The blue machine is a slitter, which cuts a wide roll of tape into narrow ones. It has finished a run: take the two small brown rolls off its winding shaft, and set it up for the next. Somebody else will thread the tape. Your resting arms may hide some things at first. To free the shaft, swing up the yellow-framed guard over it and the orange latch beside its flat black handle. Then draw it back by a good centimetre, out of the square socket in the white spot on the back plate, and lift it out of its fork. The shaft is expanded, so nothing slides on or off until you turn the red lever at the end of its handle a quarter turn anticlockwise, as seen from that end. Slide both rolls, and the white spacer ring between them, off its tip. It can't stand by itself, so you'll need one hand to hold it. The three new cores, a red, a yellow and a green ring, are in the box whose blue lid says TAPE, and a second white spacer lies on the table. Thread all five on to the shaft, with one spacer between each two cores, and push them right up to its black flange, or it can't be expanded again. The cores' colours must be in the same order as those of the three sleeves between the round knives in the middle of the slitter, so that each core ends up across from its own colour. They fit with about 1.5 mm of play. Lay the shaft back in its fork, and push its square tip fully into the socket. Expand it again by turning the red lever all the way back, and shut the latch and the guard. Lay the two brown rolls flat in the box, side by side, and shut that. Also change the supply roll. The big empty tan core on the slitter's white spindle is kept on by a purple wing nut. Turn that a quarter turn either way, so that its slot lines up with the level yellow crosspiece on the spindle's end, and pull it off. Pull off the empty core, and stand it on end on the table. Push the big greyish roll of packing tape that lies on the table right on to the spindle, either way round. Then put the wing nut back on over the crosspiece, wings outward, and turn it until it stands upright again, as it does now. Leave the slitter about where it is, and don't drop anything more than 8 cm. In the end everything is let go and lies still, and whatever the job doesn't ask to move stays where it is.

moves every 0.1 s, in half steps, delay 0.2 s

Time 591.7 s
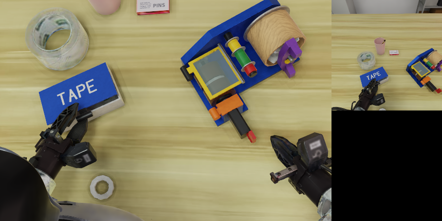C570 R516701304449538577415467459000e511669236 L434700321535531589484409538034e394674241

L476436547488498493500
L473446555488498493500
L469454558486498493500
L467466564486498493500
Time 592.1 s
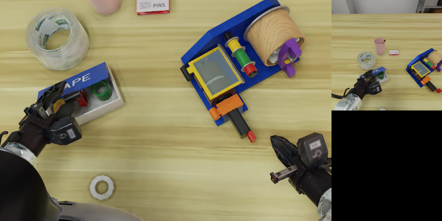C570 R516701304449538577415467459000e511669236 L432689328536537586481413545034e392674247

L467476562486498493500
L474488543490496495500
L474494539492496494500
L474496539492496496500
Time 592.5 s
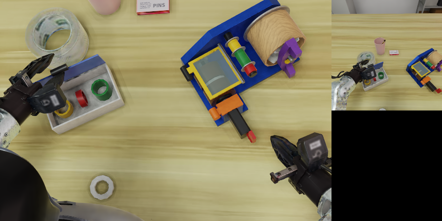C570 R516701304449538577415467459000e511669236 L428684338538542582479417552034e390674258

L474494543494498496500
L481494529
L483496525496498496500
L485494523
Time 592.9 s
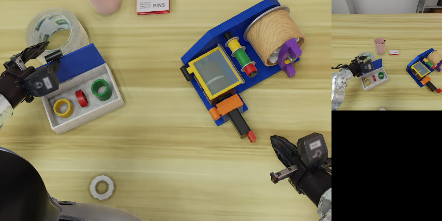C570 R516701304449538577415467459000e511669236 L426685343538546580477421556034e390673264

L483492525
L485492525500498498500
L485492525498498498500
L485490525
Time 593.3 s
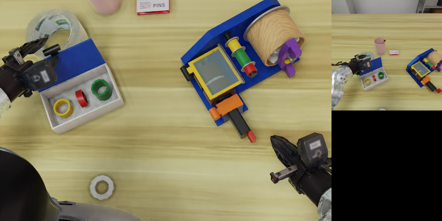C570 R516701304449538577415467459000e511669236 L424686346539548579476423559034e390672266

L485490523500498496500
L487488519
L489486515
L491484511
